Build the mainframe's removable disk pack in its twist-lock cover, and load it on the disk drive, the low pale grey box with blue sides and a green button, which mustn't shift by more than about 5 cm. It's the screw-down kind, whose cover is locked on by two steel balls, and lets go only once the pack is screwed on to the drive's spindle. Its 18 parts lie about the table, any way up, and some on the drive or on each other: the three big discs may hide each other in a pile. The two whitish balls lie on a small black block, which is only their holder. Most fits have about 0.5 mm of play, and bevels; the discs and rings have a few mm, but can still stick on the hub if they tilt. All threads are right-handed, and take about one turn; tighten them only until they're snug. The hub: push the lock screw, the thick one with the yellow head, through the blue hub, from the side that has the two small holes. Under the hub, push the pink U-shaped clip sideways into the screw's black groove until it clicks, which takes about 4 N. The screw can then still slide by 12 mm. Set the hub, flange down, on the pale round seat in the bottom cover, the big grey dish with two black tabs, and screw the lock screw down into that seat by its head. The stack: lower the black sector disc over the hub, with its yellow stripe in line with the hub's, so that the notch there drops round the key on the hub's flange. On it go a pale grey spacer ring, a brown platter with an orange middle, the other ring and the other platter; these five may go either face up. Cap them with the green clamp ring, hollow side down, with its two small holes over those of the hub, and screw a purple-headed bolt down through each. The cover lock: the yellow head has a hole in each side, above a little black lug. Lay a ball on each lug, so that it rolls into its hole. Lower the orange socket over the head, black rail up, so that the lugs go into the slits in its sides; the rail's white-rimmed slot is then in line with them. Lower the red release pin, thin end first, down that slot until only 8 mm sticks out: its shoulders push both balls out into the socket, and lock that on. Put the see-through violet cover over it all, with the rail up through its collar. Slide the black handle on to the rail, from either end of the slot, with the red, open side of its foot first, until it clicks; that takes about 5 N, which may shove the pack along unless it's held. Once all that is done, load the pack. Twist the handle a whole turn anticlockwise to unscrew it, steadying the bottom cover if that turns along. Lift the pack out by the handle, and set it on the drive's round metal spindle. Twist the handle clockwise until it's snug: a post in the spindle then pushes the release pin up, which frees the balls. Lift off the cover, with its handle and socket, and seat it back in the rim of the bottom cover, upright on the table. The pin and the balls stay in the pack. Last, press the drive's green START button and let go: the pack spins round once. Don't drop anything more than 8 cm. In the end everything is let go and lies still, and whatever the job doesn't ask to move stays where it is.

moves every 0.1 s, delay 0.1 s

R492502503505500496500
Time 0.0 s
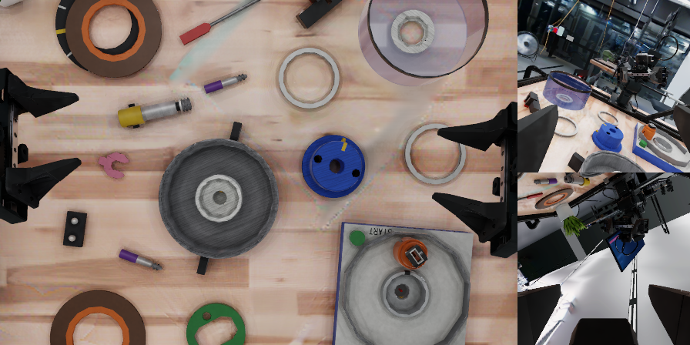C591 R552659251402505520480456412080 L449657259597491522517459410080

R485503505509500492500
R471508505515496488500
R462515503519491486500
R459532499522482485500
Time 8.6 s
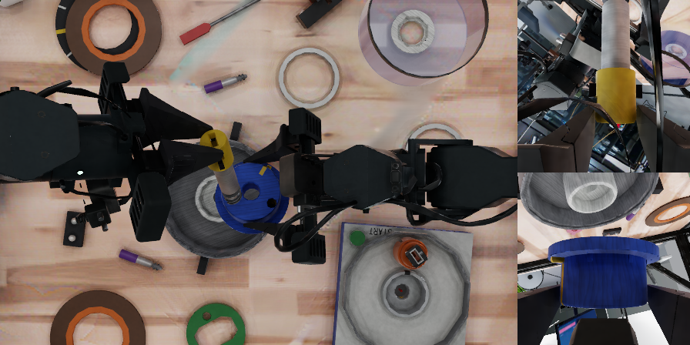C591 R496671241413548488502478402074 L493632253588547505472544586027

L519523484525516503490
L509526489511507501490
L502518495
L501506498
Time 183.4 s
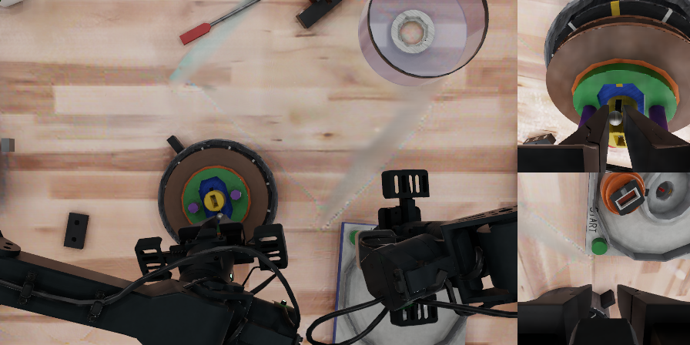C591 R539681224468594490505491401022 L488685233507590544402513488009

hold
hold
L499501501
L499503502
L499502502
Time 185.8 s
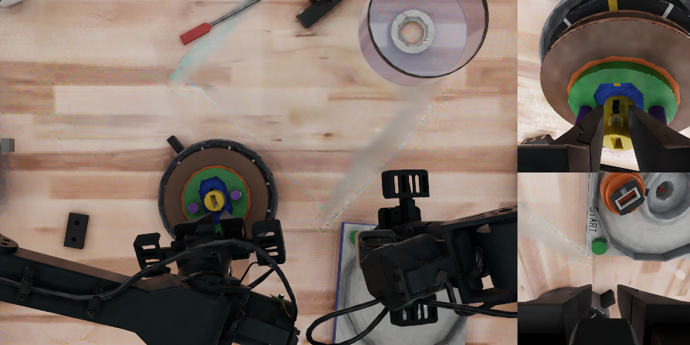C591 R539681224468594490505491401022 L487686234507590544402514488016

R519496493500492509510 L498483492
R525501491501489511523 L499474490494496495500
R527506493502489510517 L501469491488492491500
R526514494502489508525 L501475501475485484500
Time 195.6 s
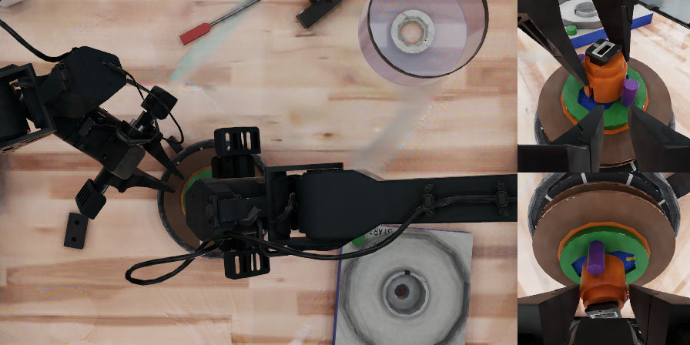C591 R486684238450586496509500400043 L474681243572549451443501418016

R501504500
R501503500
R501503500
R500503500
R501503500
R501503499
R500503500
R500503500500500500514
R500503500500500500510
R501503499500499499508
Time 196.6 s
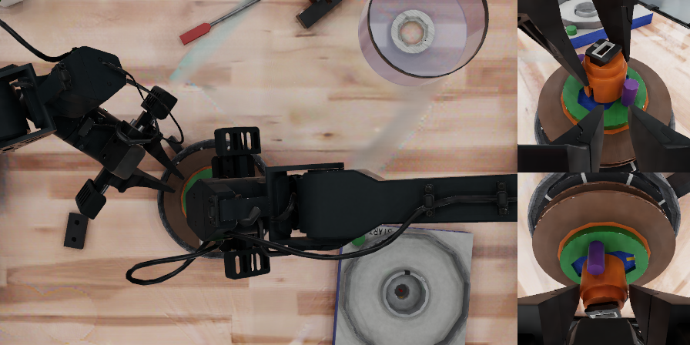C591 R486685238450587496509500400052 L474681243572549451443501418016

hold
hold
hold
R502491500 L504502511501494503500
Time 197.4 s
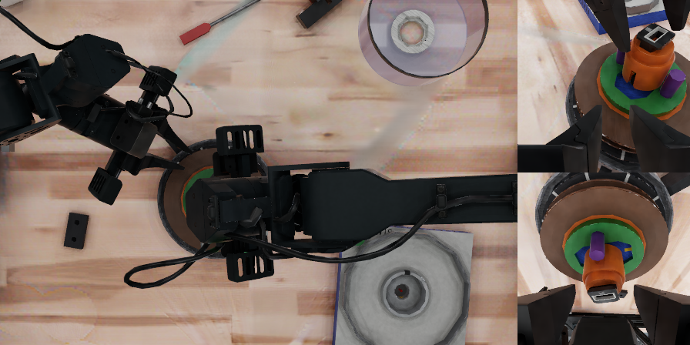C591 R487676238451587496509500400052 L477685256575559471466497406021

R543484510501502494500 L505522558500467513506
R559492513501503491500 L500525559499467513508
R567497513501503489500 L496526560500467514506
R559498511501503491500 L491527556500469513500
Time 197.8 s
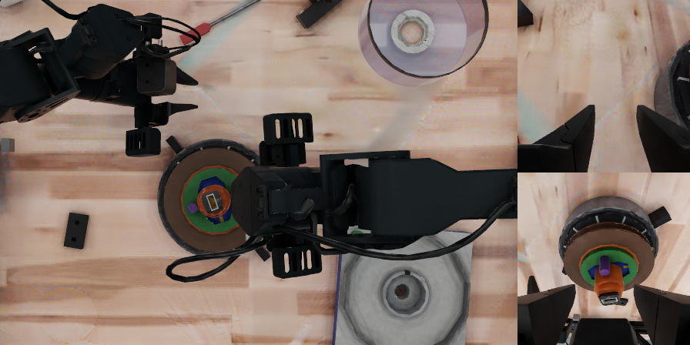C591 R509671242461592498506500400052 L478695280569573504512495401031

R548496508501502493500 L488527552500470512500
R525497504501501496500 L488524541500476509500
R509499501 L489520532501481508500
L494511516500490504500
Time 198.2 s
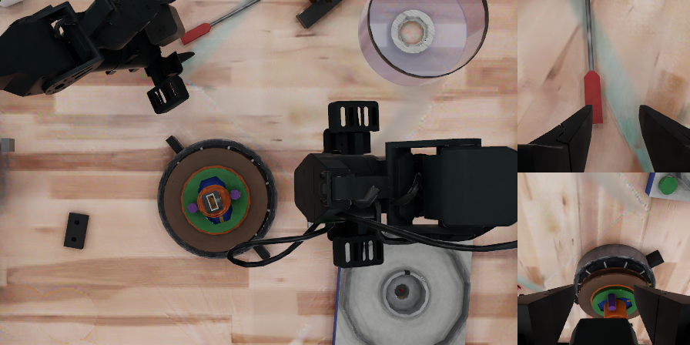C591 R521670244467594500504501400052 L473704297552581526545499411031

L499503505500497501500
hold
hold
hold
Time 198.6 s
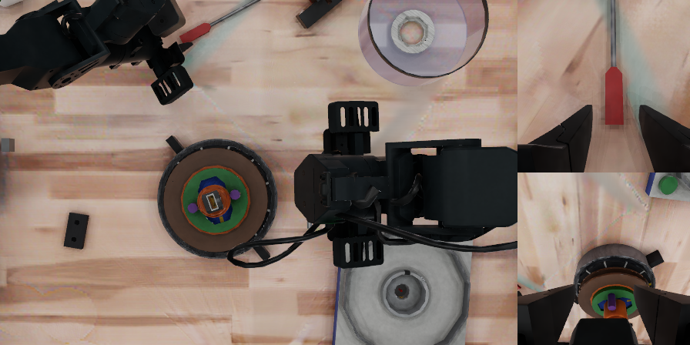C591 R521670244466594500504501400052 L472705298550582528548500412031

L500502500
L501504500
L501505501
L501506500
L501506500
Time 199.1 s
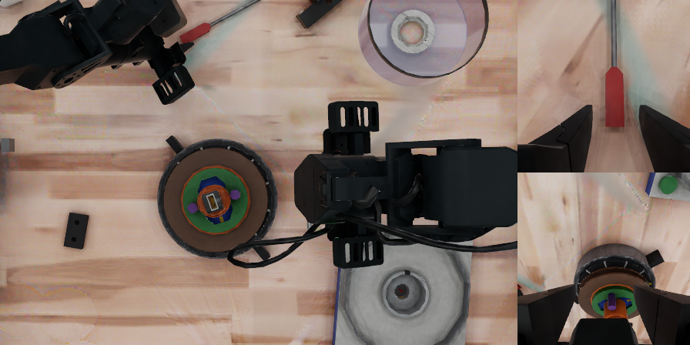C591 R521669244466594500504501400052 L473707299550582528548500412031

L501506501
L501506500
L501505500
L500506500
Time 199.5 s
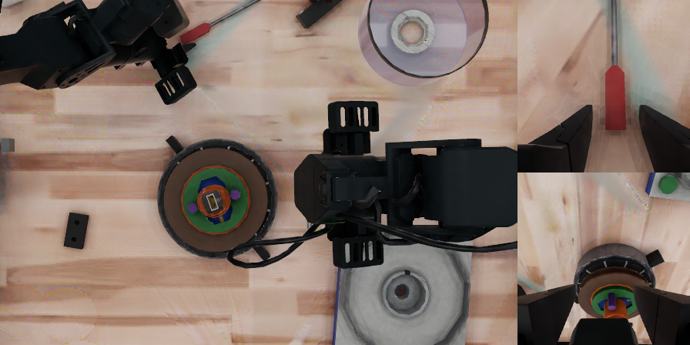C591 R521669244466594500504501400052 L473709299550582527548500412031

L500504500
L500504501
L501504501
L501504500
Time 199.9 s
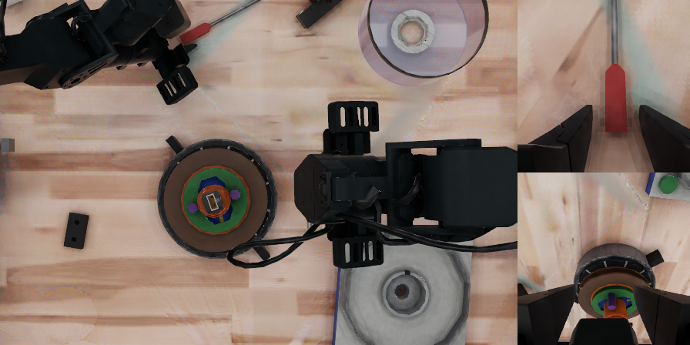C591 R521669244466594500504501400052 L473710299550582527548500412031

L501504499
L500504500
L500505500
L500500500
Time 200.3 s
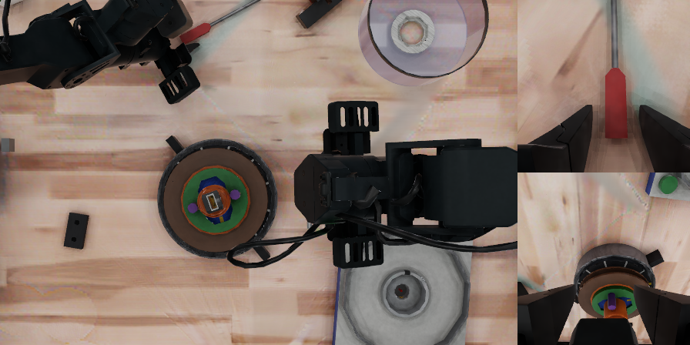C591 R521669244466594500504501400052 L475710299551581528548500412031

L500500500500500500500
hold
L499502499
L499501500500500500468
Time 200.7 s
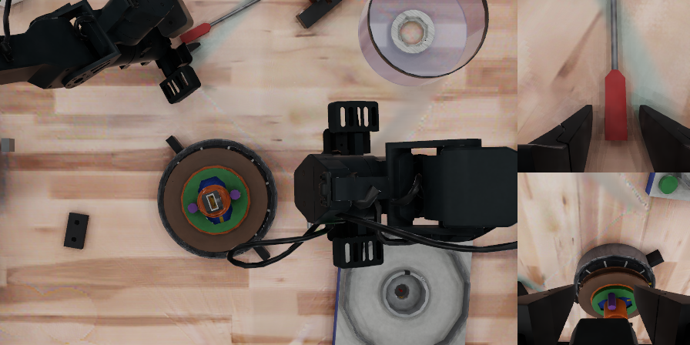C591 R521669244466594500504501400052 L475710299551581528548500412031

L499501500500500500468
L499501499500500500480
L499501500500500501486
L500500500500500500486
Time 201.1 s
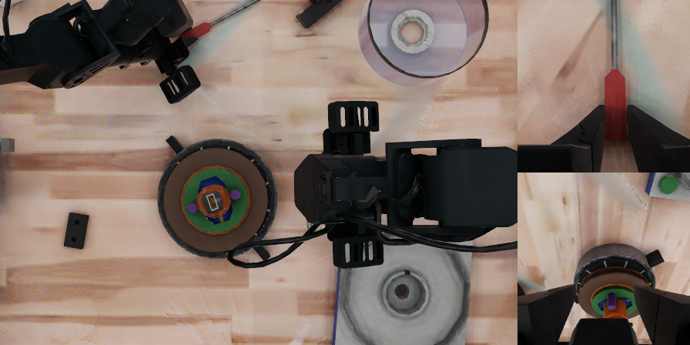C591 R521669244466594500504501400052 L475710300552581528548500412014

L500500500500500500486
hold
L499491499
L500481499
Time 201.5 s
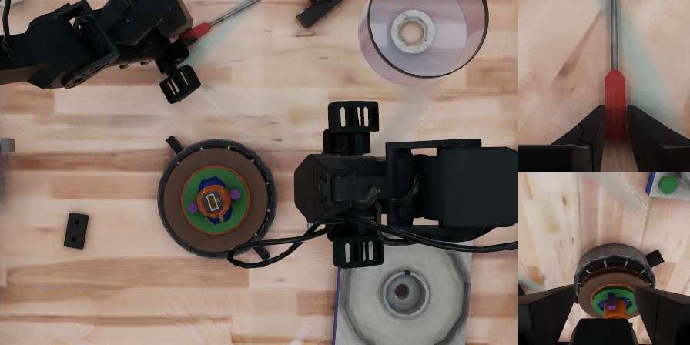C591 R521669244466594500504501400052 L474710299551582528548500412014

L502469498503503501490
L505461496506507501490
L512455485517521504490
L519451477527534506490
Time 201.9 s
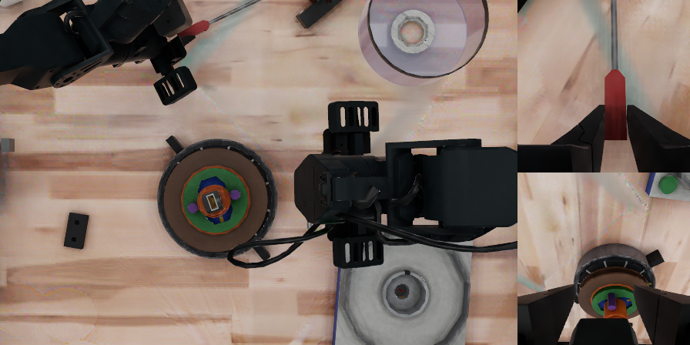C591 R521669244466594500504501400052 L476696297552581528536509407014

L523452469534541508490
L522456468536541509490
L520459464537541510490
L518459463538540510490
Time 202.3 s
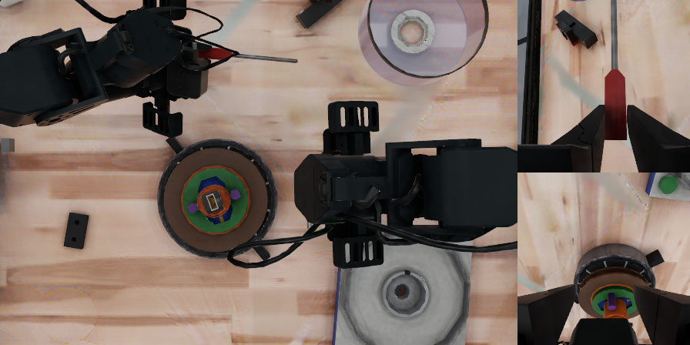C591 R521669244466594500504501400052 L485679284560573532477554419014

L515459461538540510490
L512460460539539511490
L508460460540538511490
L505460460540538511490
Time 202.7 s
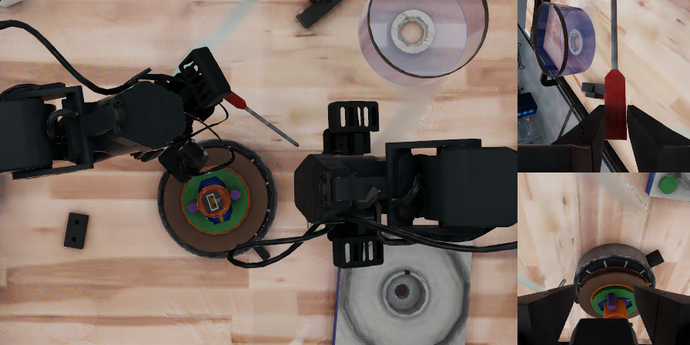C591 R521669244466594500504501400052 L491664268568566532436575482014

L500460460540538512490
L497461459541537513490
L493463460541536513490
L491465462541535513490
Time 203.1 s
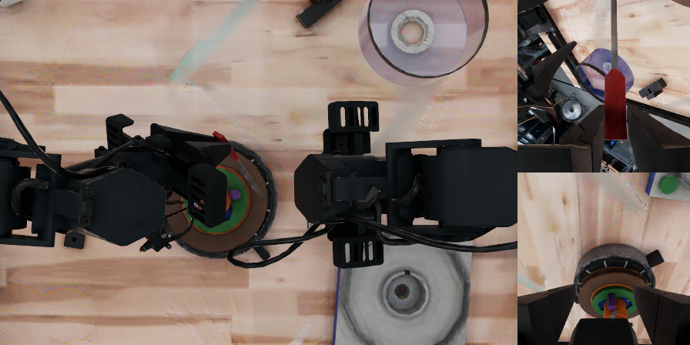C591 R521669244466594500504501400052 L490649251573562530434551556014

L488472465540534512490
L487479467538532511490
L491500478526522507490
L496517488515512504490
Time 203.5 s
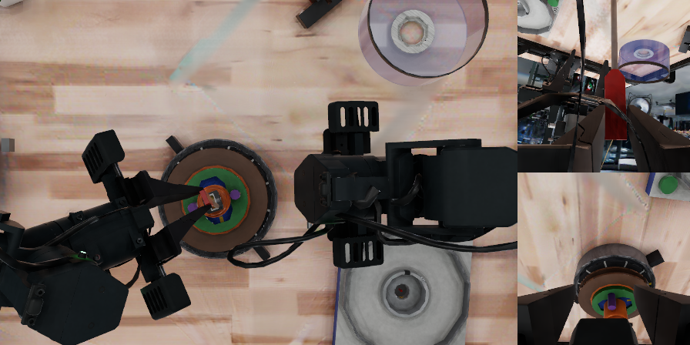C591 R521669244466594500504501400052 L486642239576560527464504593014

L499515496505504501490
L500503500
L500498501
hold
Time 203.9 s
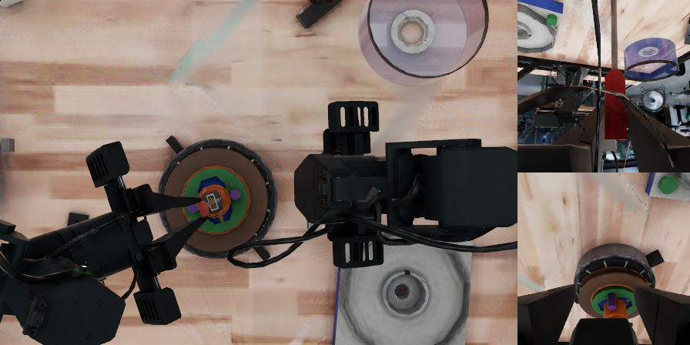C591 R521669244466594500504501400052 L486646238576559527467499594014

L500498499
L500498500
hold
hold
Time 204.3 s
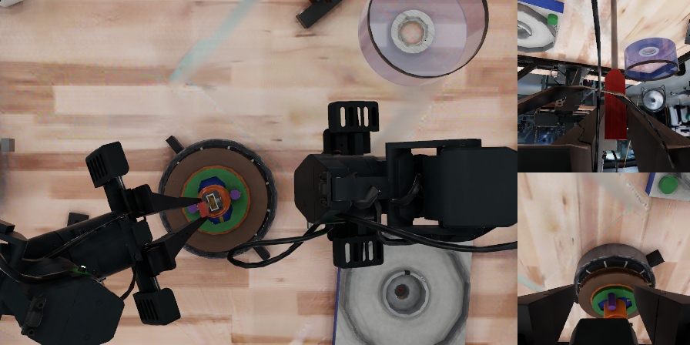C591 R521669244466594500504501400052 L486646238576559527467500594014

hold
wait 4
L499501500500499500490
L500502500
L500503500
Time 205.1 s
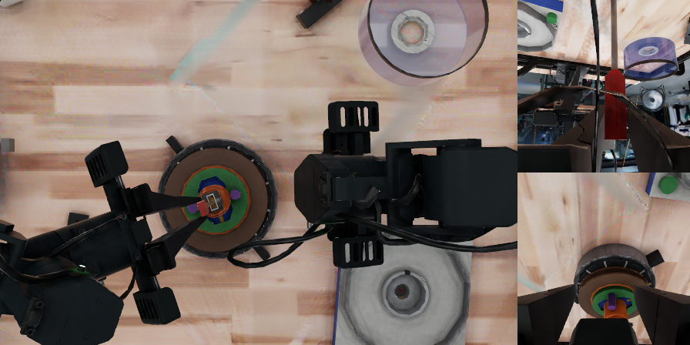C591 R521669244466594500504501400052 L486646238576559528466500594014

L500504501
L500504500
L500504500
L500504500
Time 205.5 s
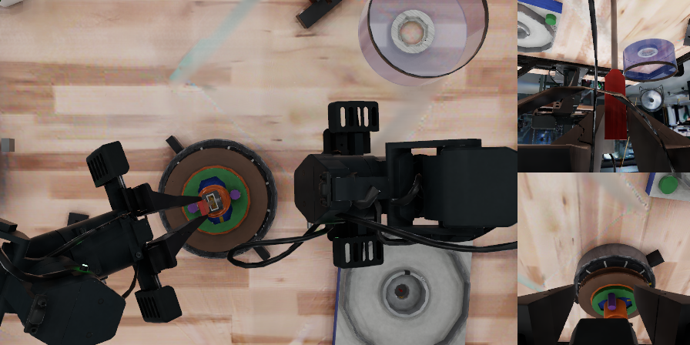C591 R521669244466594500504501400052 L486647238576559528466500594014

L500505500
L499505500
L500504500
hold
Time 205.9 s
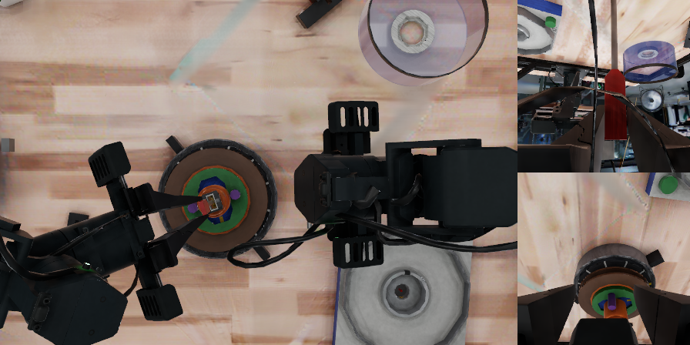C591 R521669244466594500504501400052 L486649238576559528466500594014

hold
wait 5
L500509499
L500519500
L500523500
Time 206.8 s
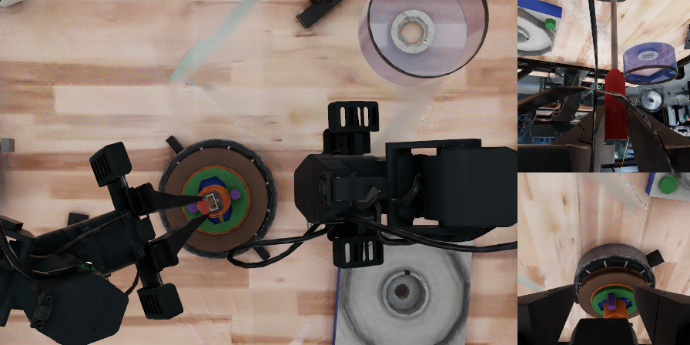C591 R521669244466594500504501400052 L486652238576559528466500594015

L500522500
L500521500
L500522500
L501522500
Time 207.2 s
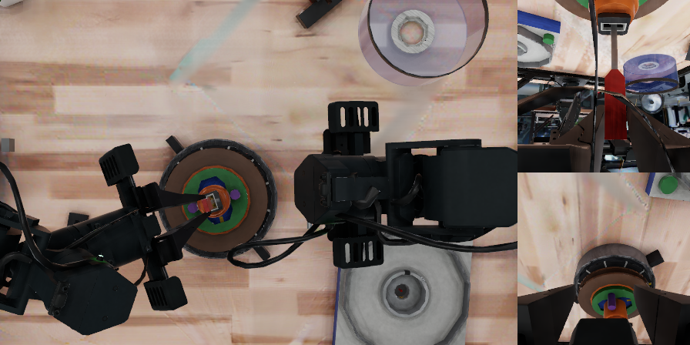C591 R521669244466594500504501400052 L486661238576559528466500594015

L501522500
L501523499
L500523500
L500522500
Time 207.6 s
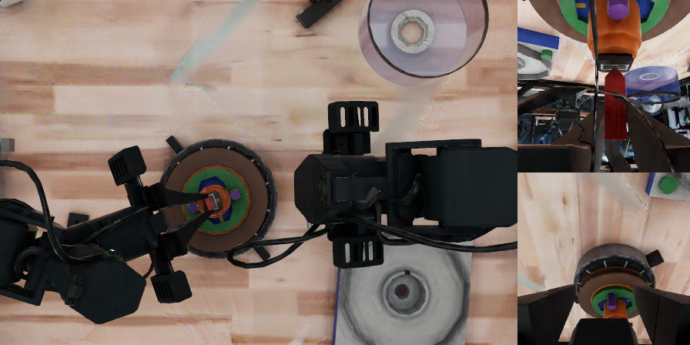C591 R521669244466594500504501400052 L486670238576559528466500594014

L501521500
L501513500
L500504500
hold
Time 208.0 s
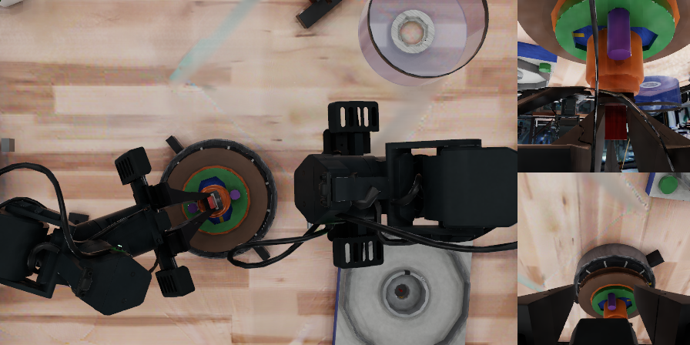C591 R521669244466594500504501400052 L486675238576558528466500594014

hold
L500501500500500500514
L500501500500500500512
L500501500500500500510
hold
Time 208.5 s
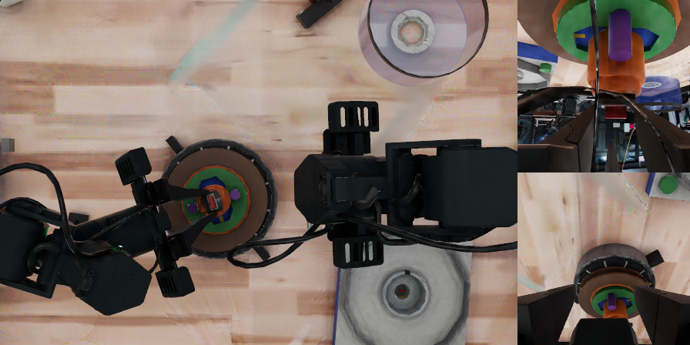C591 R521669244466594500504501400052 L486676238576558528466500594025

hold
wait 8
R506501511501499499500 L494492498
R512503522503498498500 L489484497
R521506534505497496491 L485477496
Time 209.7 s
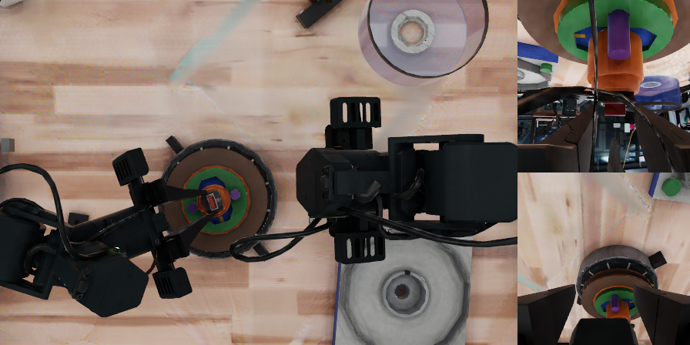C591 R523670249468595501505503400052 L484673237576559527466500594025

R528509542506496494491 L485475495499499500500
R537514546506495492487 L495476498485492490514
R542516546505494490491 L506480502471486481515
R546520541503494488487 L517485508460483475527
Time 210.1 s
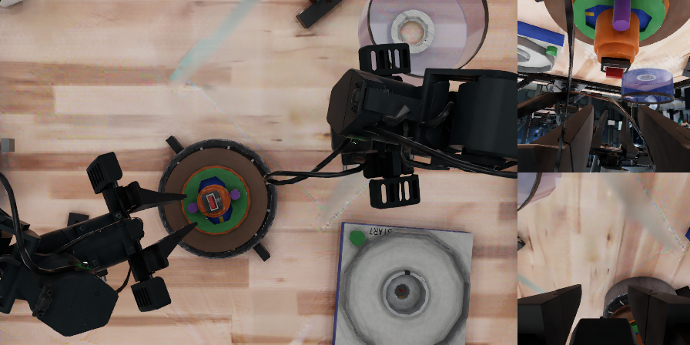C591 R536674266477597506513509401037 L482664236581554525458522588038

R548522537502494488491 L522489511457483473520
R550524530499493487495 L519485515456485471529
R549525525498493487500 L513480515456487470520
R541522516496495489500 L506473515455491470515
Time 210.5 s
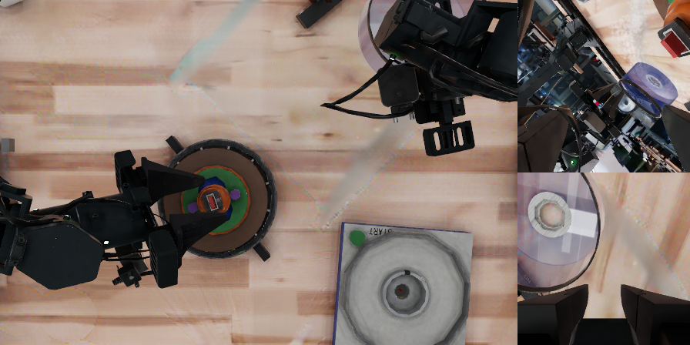C591 R556683279494600503523505403028 L489659242593531518464581546074

R533519510496496491500 L501469516455494470505
R517510504497498496500 L497472514463497475500
R506504501 L495474511470499479500
L496486506484500489500
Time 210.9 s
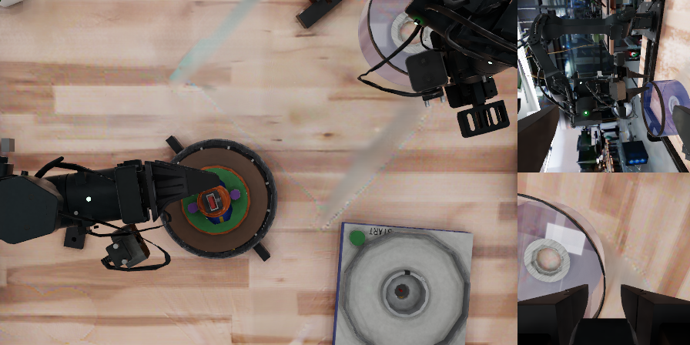C591 R565688281501600499527499404028 L489648247599505516496600495079

L498495502495500496500
hold
hold
hold
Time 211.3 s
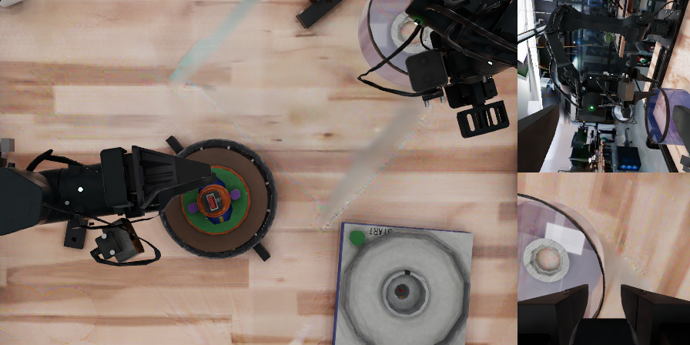C591 R565688281501600499526499404028 L488646248599502515500600491079

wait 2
R499507501
R499515501
R499516501
R499513500
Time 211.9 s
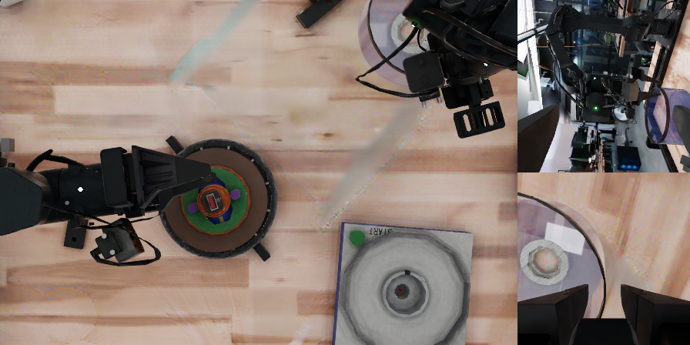C591 R564692282500600499526499404028 L488646248599502515500600491079

R499510500
R499509500
R500505501
R500502500
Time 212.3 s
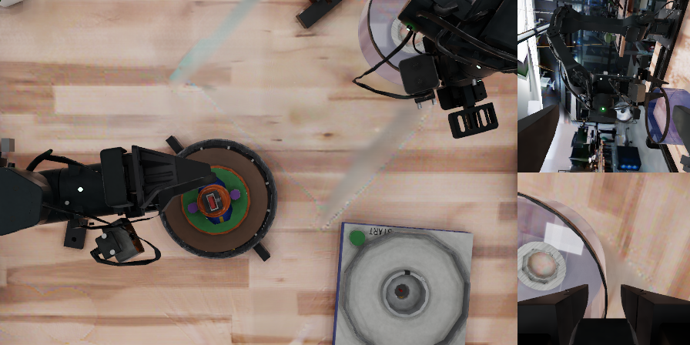C591 R564695282500600499526499404028 L488646248599502515500600491079

R500500500501499500473
R499500500501500500473
R500500500500500500485
hold
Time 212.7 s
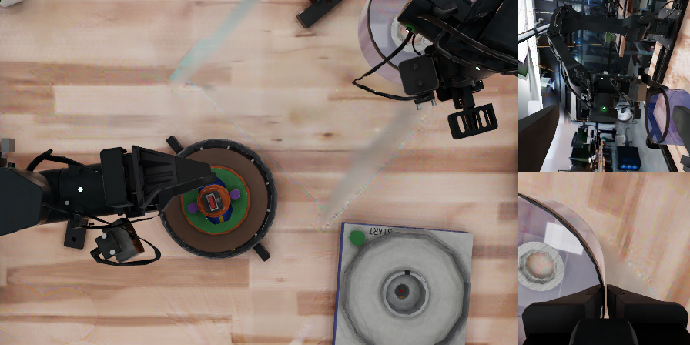C591 R564695282500600499527499404002 L488646248599502515500600491079

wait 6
R500491500
R500483500
R500477500
R500477499
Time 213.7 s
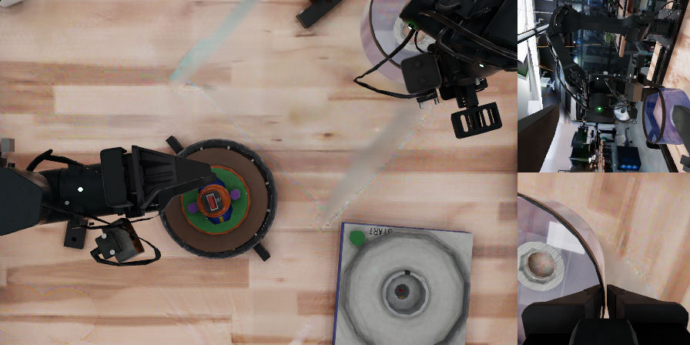C591 R564690282501600499526499404002 L488646248599502515500600490079

R499485500
R499494500
R500499500
hold
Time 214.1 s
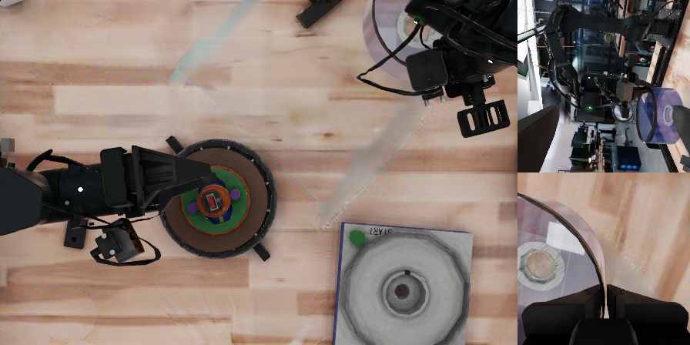C591 R564687282501600499526499404002 L488646248599502515500600490079

hold
R493492503507496506499
R486485504512492511499
R476474504520488518499
R470467504525486523499
R464460502527485526499
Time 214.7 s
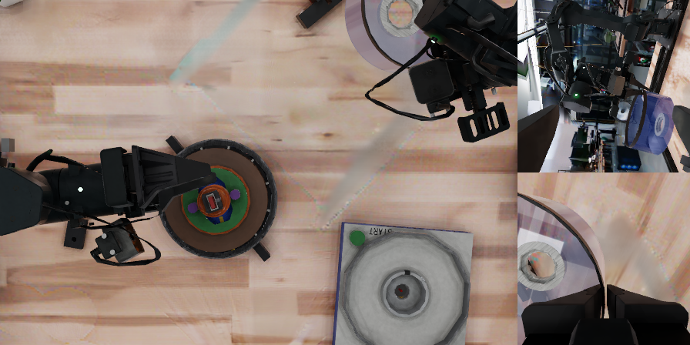C591 R556678283476595521537529412002 L488646248599502515500600490079

R463457500527485526499
R461455495527486527499
R461455490526486527499
R462456484524488526499
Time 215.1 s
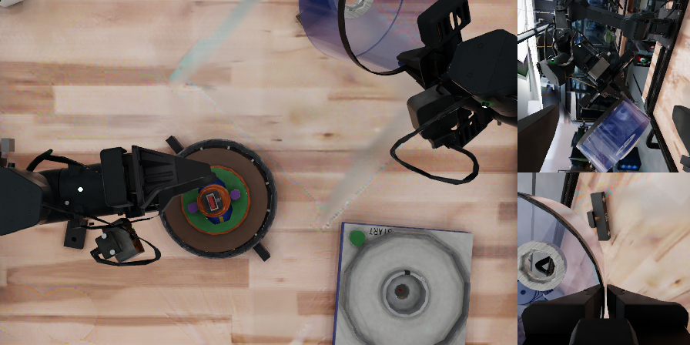C591 R539662282439567542534571438002 L488646248599502515500600490079

R464457479523489525499
R467464474521491524499
R470472471518492522499
R474485467515493517499
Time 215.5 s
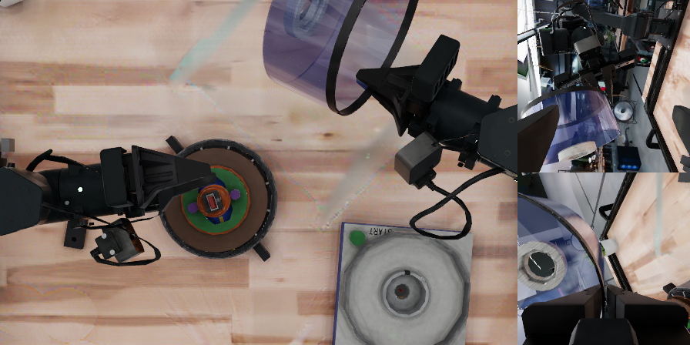C591 R525648272416529545514593467002 L488646248599502515500600490079

R477494465513494515499
R482507463511495511499
R485517461510495508499
R490531461510496503499
